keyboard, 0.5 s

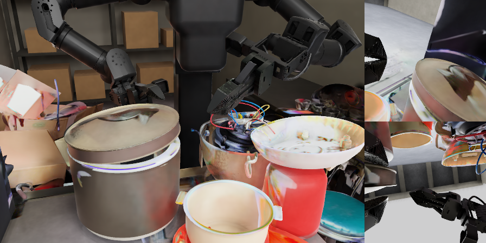R -48 283 781, 56 -7 -82, -16 -99 -2, 53. L 64 226 616, -73 42 -54, 12 86 50, 0. Camera 546, 0 38 93, 100 0 0

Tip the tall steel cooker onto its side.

R> d7 f1 w13 L> a23 f9 s7 k2 e6 l5
